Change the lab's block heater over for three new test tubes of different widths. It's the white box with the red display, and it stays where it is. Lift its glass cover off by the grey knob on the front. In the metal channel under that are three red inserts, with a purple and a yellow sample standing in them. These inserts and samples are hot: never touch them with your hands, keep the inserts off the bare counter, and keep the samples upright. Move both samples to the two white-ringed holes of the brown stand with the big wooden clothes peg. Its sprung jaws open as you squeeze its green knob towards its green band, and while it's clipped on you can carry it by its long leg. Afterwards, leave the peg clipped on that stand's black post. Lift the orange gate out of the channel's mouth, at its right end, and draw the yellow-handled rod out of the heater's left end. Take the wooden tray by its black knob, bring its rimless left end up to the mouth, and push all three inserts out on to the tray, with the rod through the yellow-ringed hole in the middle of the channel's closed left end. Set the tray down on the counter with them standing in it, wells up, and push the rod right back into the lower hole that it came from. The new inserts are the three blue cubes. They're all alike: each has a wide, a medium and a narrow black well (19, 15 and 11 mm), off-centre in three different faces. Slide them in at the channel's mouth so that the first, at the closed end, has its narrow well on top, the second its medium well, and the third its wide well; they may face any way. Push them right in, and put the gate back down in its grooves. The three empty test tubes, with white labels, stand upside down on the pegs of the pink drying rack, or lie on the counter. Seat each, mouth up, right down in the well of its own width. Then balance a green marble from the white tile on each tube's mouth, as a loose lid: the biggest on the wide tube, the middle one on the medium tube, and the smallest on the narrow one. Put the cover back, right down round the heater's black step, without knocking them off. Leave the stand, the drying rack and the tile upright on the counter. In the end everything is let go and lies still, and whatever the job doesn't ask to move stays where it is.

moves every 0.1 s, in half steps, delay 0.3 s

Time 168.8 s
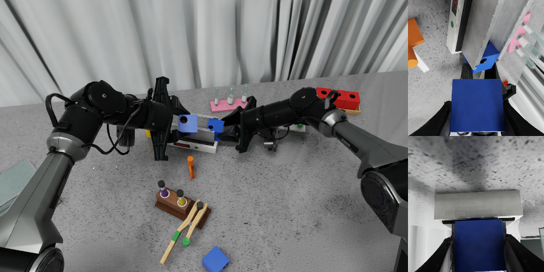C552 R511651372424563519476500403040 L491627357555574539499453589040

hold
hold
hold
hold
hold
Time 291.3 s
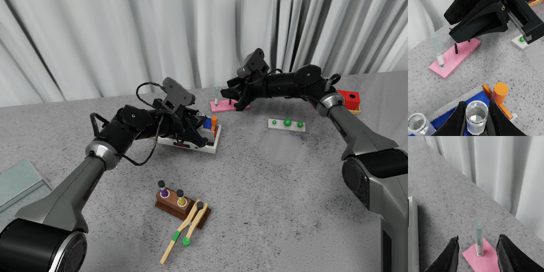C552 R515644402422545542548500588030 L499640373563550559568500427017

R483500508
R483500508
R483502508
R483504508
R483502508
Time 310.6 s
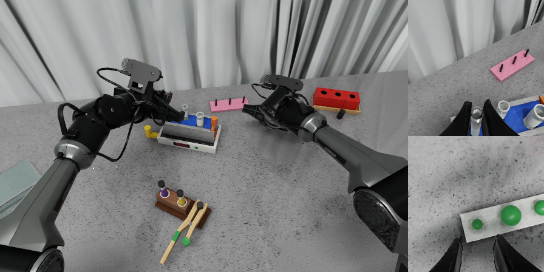C552 R549655382520582553594499465024 L479626378540549577589499454009

hold
hold
hold
hold
L500506500
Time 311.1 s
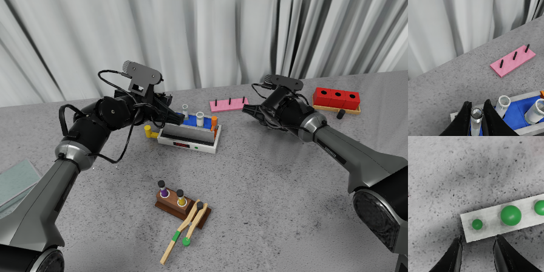C552 R549655382520582554594499465024 L479628377540550577589500454009

L500510502
L500510502
L500512502
L500514502
L500516502
L500518502
L500522502
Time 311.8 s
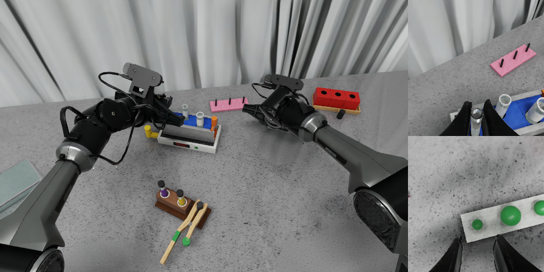C552 R549654382520582554594500465024 L479629377540550577589500454009

L500524502
L500526502
L500528502
L500528502
L502528502
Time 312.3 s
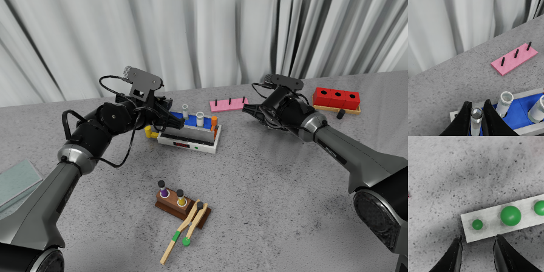C552 R549654382520582554594500465024 L479631378540549578589501454009

L502528502
L502526502
L502528500
L502528500
L502526500
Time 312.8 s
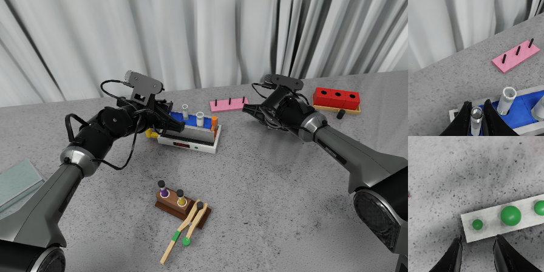C552 R549654382520582554594500465024 L479634378540549578589500454009

L502522500
L502518500
L502514500
L502514500
L502514500
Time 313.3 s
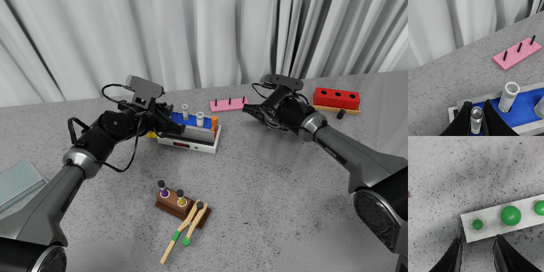C552 R549654382520582554594500465024 L479637378540548578589500454009

L502514500
L502512500
L502506500
L500502498
hold
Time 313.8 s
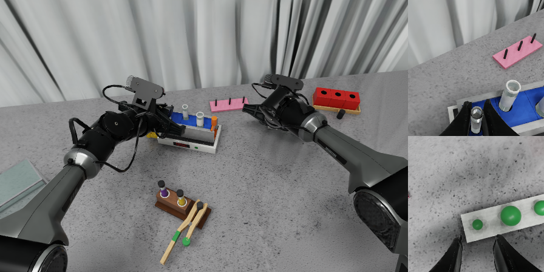C552 R549654382520582554594500465024 L479638378540549577589500454009

hold
R503510508
R504518517
R506524521
R508528519
R510530517
R508528515
R508526515
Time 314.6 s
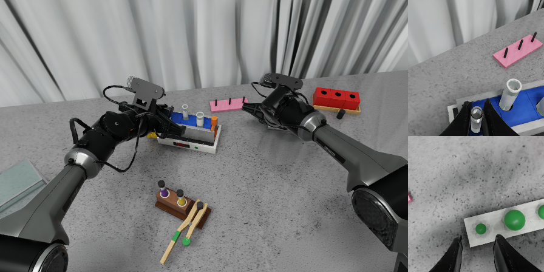C552 R549655383520582554594500465024 L479638378540549577589500454009

R508528513
R508528513
R509524511
R507520507
R507516505
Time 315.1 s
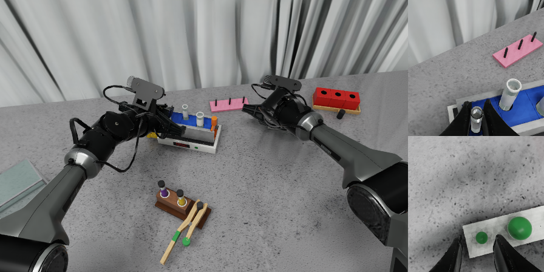C552 R550658385520582554594500466024 L479638378540549577589500454009

R505514505
R505514505
R506510503
R504506502
hold
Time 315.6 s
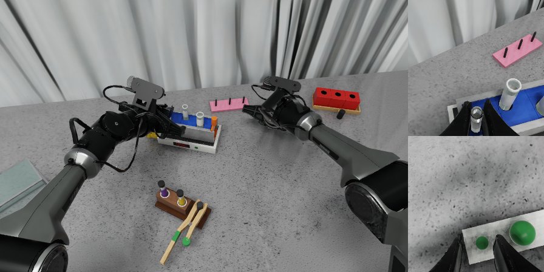C552 R550660386520582554594500466024 L479638378540550577589500454009

hold
hold
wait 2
R500500498498500500484
R500500498498500500484
R500500500498500500493
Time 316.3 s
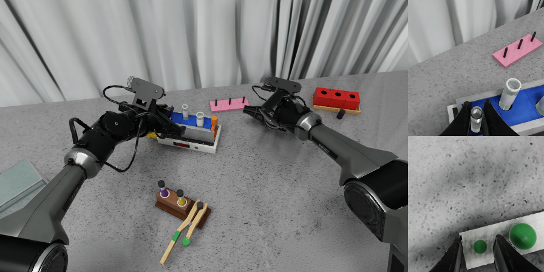C552 R551661387520582554594500465024 L479638378540550577589500454009

hold
hold
R500500496
R500500496
hold
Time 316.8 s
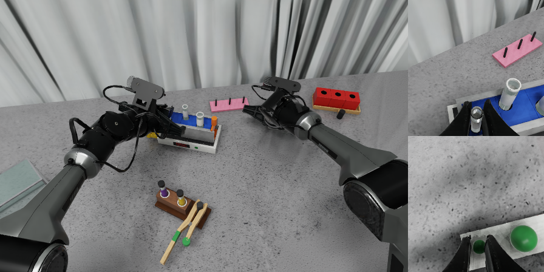C552 R551661387520582554594500466010 L479638378540550577589500454009

hold
hold
hold
L500502500500500500514
L500500500500500500511
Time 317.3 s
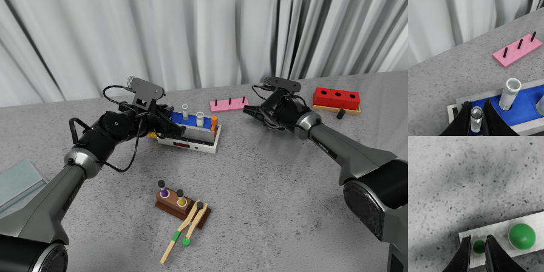C552 R551661387520582553594499465010 L479638378540550577589500454009

L500500500500500500508
hold
L498498504
L498498504
R498472498 L498498504
R498444498 L498498504
R479428489504492500500 L493486493
R462422479508486501500 L490472485
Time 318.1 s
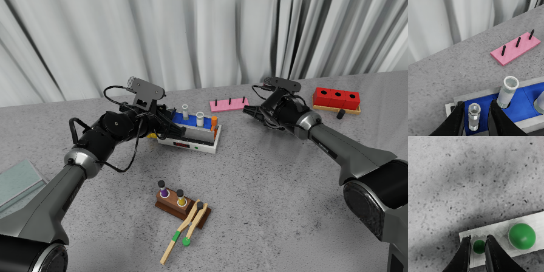C552 R551661387520582553594499465010 L480639377541550576588500453020

R457434477510484501500 L490468481
R445440475512480499500 L491462479
R435442472512478499500 L491464477
R433442468512476497500 L489466474
R451456476510480497500 L492474481
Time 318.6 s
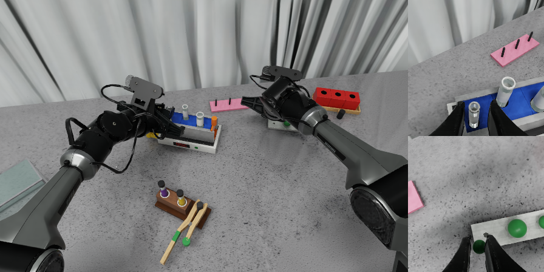C552 R545648384516580557596501472010 L479635376540550577588501453020

R450458478510480497500 L481488476494496499514
R444458477513480495500 L469500470490490501514
R432452476515476496500 L458504463488486501507
R446458481512480497500 L467504472492488499500
R439458485512480497500 L460506467490486499500
